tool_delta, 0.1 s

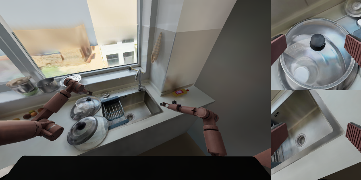R 252 637 514, -32 66 68, 88 47 -4, 81. L -475 613 640, -17 83 53, 98 19 0, 81. Base. Camera 769, 0 66 75, 100 0 0

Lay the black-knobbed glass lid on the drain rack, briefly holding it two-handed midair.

R499502503500500500500 L498501504 B500500500
